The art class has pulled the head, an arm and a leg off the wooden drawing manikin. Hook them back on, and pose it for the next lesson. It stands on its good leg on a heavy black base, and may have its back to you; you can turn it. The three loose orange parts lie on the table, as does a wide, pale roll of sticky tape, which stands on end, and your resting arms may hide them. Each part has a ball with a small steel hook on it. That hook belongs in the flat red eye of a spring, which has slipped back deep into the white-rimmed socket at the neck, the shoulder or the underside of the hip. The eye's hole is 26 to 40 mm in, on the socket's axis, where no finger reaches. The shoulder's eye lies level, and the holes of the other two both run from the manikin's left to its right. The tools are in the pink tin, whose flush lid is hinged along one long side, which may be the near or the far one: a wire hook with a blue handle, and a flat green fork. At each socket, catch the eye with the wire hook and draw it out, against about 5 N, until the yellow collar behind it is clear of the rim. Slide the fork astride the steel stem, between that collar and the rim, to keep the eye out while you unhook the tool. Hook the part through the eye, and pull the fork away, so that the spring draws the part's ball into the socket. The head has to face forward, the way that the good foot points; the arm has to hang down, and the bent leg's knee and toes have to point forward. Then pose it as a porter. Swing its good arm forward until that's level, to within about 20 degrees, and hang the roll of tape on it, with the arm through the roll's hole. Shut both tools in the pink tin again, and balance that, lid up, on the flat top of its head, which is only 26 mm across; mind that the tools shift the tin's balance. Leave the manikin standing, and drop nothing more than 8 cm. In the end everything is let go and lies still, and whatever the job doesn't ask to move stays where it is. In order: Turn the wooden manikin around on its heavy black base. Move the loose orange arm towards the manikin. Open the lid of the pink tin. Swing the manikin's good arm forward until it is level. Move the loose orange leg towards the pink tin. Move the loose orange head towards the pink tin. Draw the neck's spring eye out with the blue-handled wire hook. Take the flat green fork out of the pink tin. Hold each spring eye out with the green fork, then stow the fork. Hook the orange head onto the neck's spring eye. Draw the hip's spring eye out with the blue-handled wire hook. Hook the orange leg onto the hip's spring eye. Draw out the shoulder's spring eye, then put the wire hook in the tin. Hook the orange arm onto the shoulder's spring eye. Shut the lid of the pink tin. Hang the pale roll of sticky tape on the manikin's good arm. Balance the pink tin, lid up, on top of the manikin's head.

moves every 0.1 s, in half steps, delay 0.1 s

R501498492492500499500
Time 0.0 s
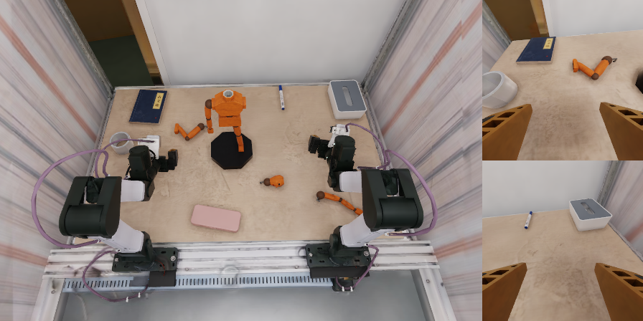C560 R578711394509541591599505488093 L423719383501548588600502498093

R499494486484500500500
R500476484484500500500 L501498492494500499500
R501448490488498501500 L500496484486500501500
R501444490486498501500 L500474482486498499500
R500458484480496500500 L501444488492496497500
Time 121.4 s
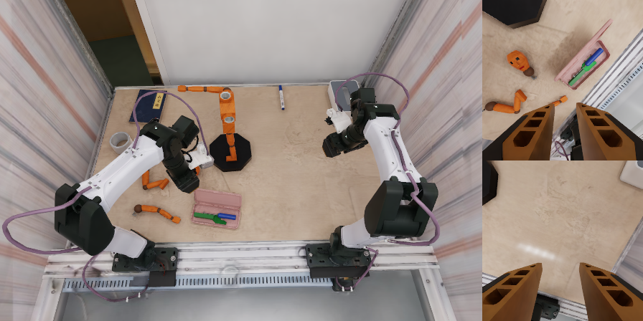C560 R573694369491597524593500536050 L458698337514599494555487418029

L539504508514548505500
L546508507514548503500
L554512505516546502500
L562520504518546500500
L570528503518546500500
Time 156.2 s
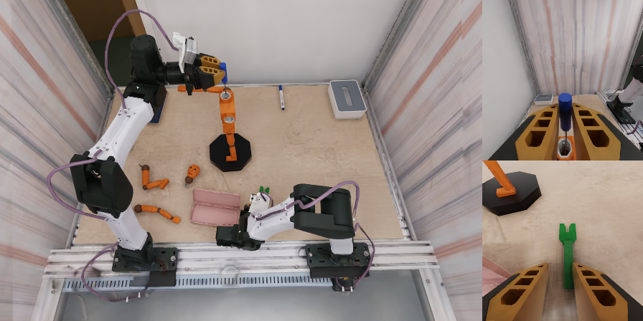C560 R512731335515561578598503478032 L487628387600497506506503400015

R519522492490502495500
R519522492488502495500
R517522490488502495500
R517522490488502495500
R517522490488502495500
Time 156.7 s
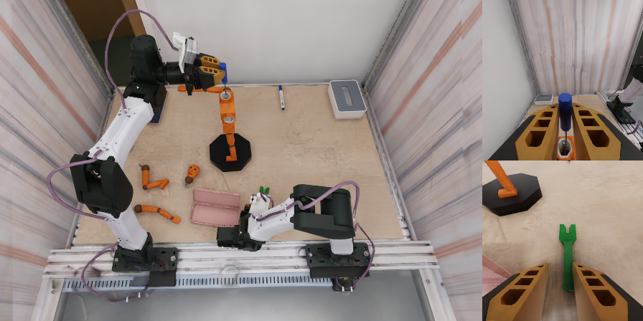C560 R513731335515560579598503479032 L487628387600497506506503400015

R517522490488502495500
R517522490488502495500
R517522490488502495500
R517522490488502495500
R527500491487504491500
R535476491487504485500
R533460491487504487500
R527442491489504491500
R510432497494504499500
R498432502497504506500
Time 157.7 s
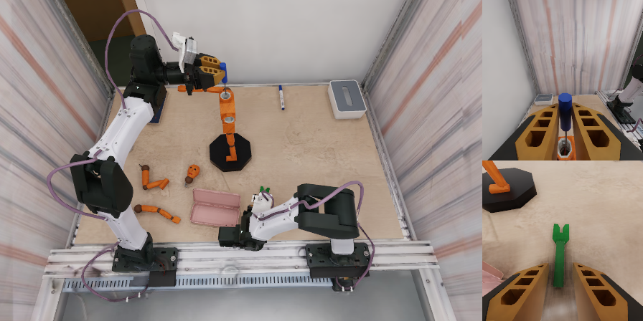C560 R515728334518563576598497479032 L487628387600497506506503400015

R498448502497502506500
R504462502
R506470501
R506472503
R508472503
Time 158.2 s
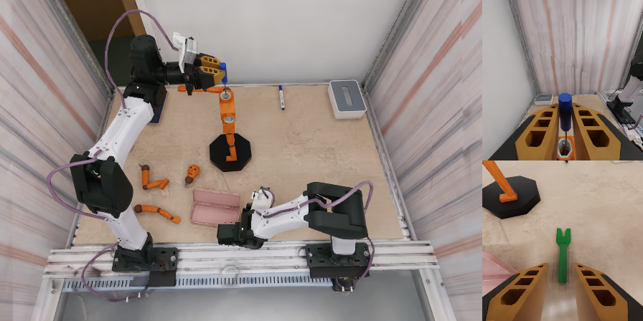C560 R514725334517563576598500479032 L487628387600497506506503400015

R506472503
R506474503
R504484502
R502494500
R502498500
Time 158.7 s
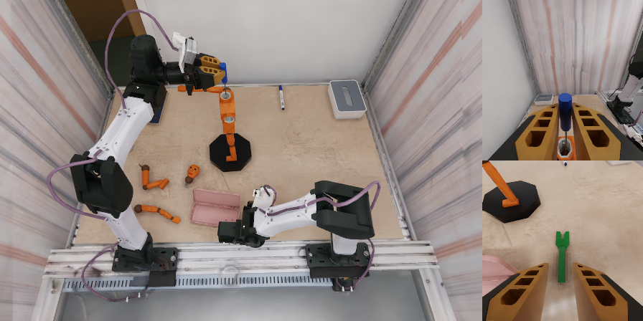C560 R515721334517564575598500478032 L487628387600497506506503400015

hold
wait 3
R492520501502502504500
R488536501501502506500
R486544501501502508500
R488554499
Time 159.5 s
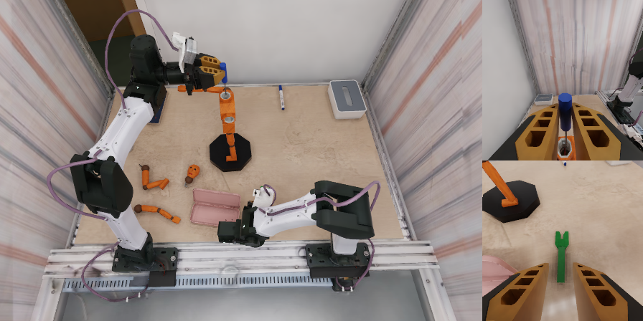C560 R514722334517564575597501478032 L487628387600497506506503400015

R494556497500502502500
R502550498
R504548496
R506544497
R506546499
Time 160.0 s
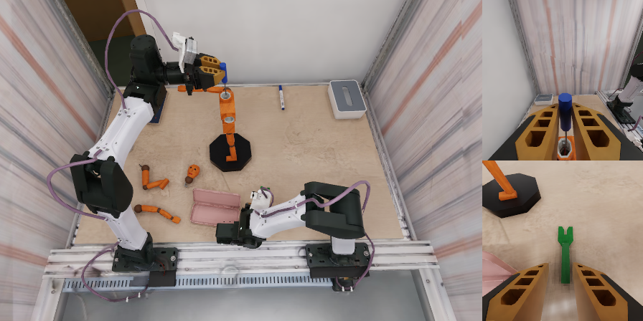C560 R513727334516564575597501478032 L487628387600497506506503400015

R510546497500500498500
R510546497
R512544497500500496500
R510538497
R510532497
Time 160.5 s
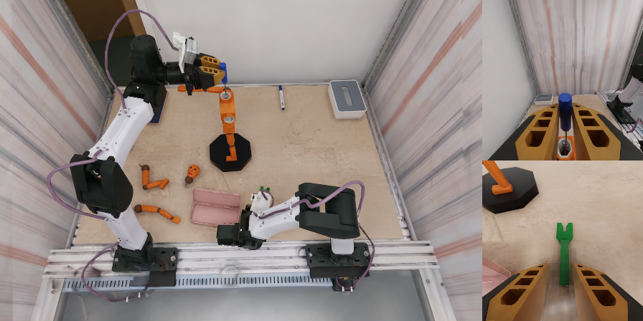C560 R514730334517564575597500478032 L487628387600497506506503400015

R510528497
R510528497
R510526497
R510526497
R506522499
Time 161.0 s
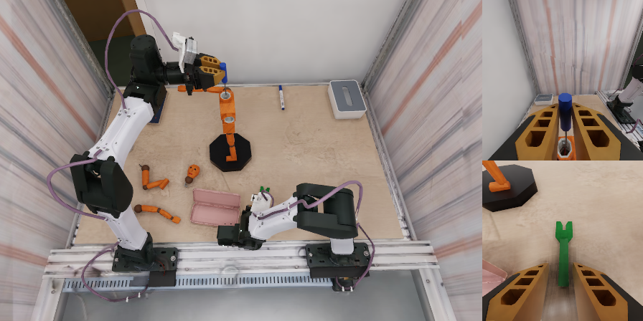C560 R514731334517564575597499478032 L487628387600497506506503400015

R500512498
R498506500
hold
hold
hold
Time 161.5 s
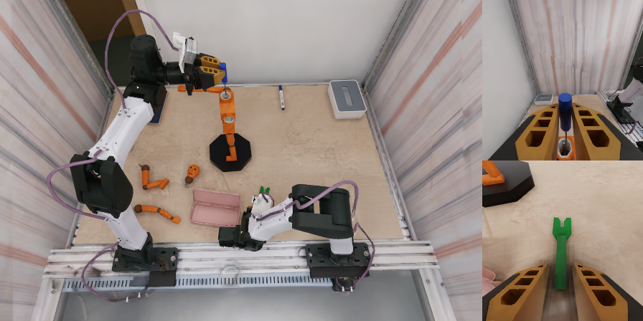C560 R515734334518564575597499478032 L487628387600497506506503400015

hold
R500498500502502500468
R500498500502502500468
R502498500500500498488
R502498502500500498488
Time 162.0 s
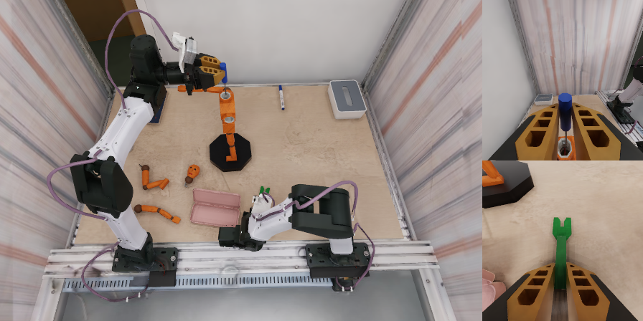C560 R515734334518564575597500477013 L487628387600497506506503400015

R502498500500500498488
R510472501499498492490
R520448502498498484490
R511418507496494481490
R495390510495488487490
R480368518493482491490
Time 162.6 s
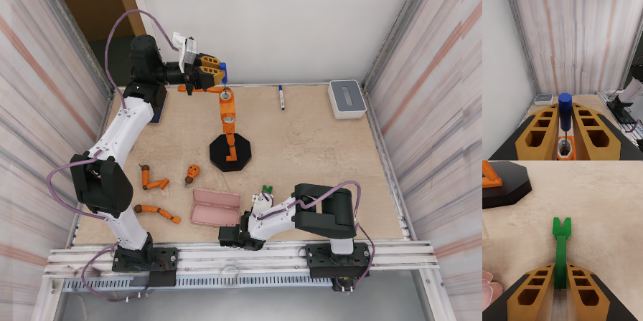C560 R516729334521563575597495478013 L487628387600497506506503400015

R482360524491478489490
R481358528489472487490
R481360528489470487490
R481360526491466489490
R479360526491462489490
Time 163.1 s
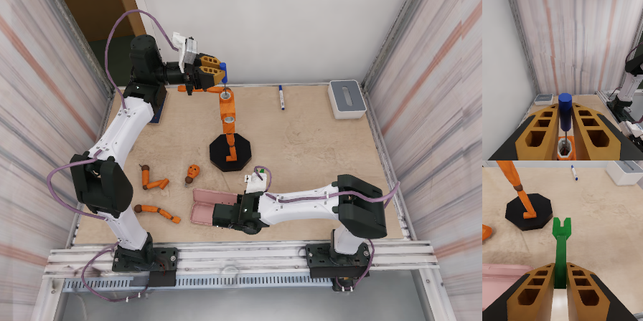C560 R509705339512566575599494489013 L487628387600497506506503400015

R479360526493458491490
R479358526493456493490
R479356528494452497490
R477354528496450500490
R477354528500446504490
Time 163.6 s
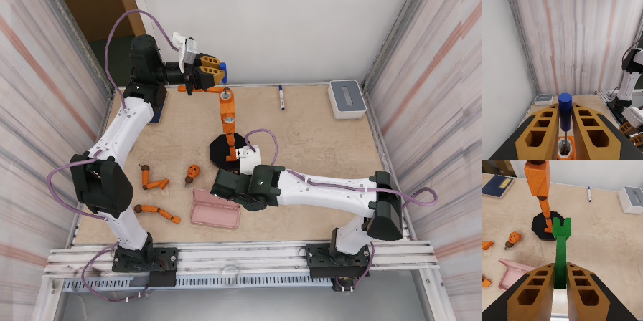C560 R503679346496568573599492513013 L487628387600497506506503400015

R475352528501444508490
R481358528505450513490
R483362528508454519490
R487386531510468521490
R486402535510478521490
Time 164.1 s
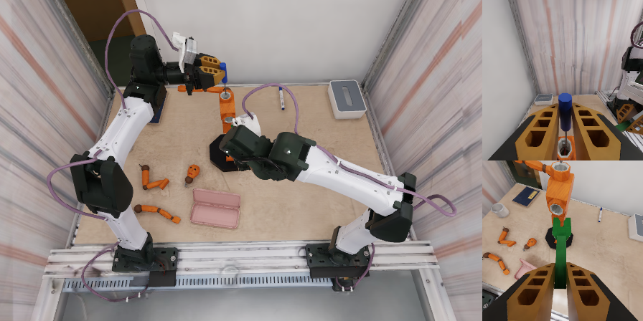C560 R500660353480568570594494533013 L487628387600497506506503400015

R483424528510486521490
R478438522508492519490
R474458520506494517490
R474464520507496515490
R480466516507496515490
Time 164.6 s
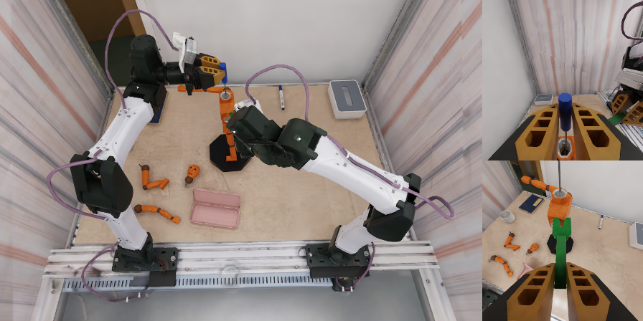C560 R500654358476567570593496536013 L487628387600497506506503400015

R481460512506496517490
R481456508508496517490
R481458508508496517490
R483460508506496517490
R483460508506496517490
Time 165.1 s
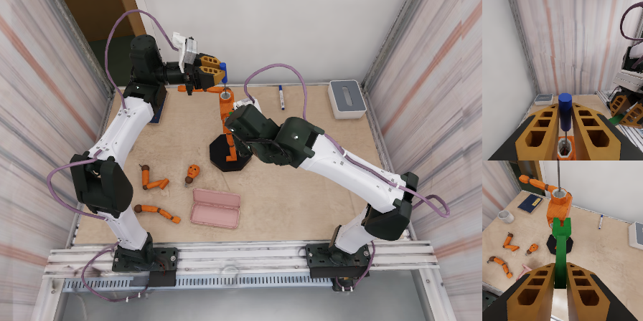C560 R499654359476567570593496536013 L487628387600497506506503400015

R483464506507496515490
R485474505505496513490
R490484503503496508490
R494488501503498506490
R498492502
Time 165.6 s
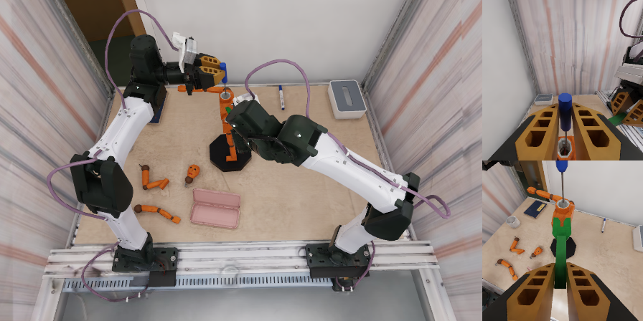C560 R497650360471564571593500537013 L487628387600497506506503400015

R502494500
R504496498
R504498498
R506498497
R506498497
R506498497
R504498496
R504500498
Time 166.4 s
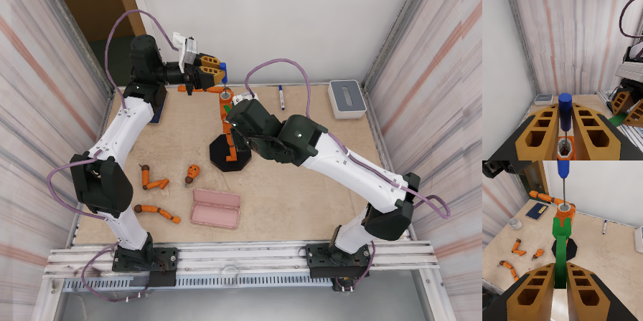C560 R497649360470563572593501538013 L487628387600497506506503400015

R504502498
R502504498
R502504500
R502506500
R502506500
R502506500 L500506502498500502490
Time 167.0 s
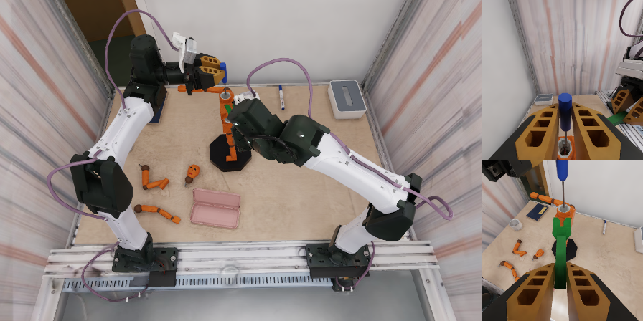C560 R497649360470562572593502538013 L487628387600497506506503400015

R500504500 L500514504496500502490
L499520506492500501490
L497526508492500501490
L502528504492500501490
L504530498490502503490
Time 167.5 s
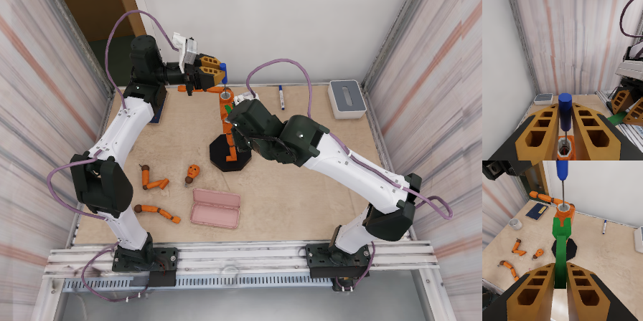C560 R497649360470563572593501538013 L487629387600498506506502400015

L504524498492502501490
L503522494494502501490
L503524490492502501490
L503522492494502501490
L503516492
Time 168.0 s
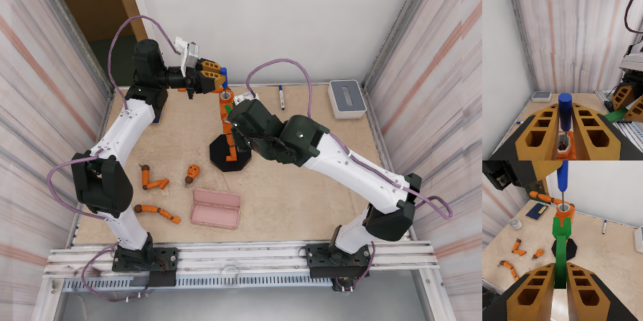C560 R497649360470563572593501538013 L487633388600499506506497400015

L503506492
L503504490
L503502490
L503502490
L503502492
L503500492
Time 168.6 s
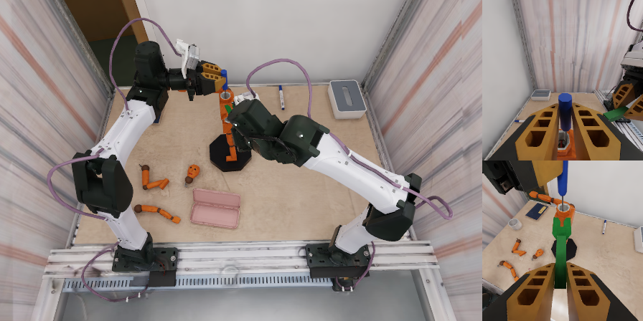C560 R497649360470563572593501537013 L487635388600499506506496400015

L501498492
L501494492
L501492494
L501490494
L499490494
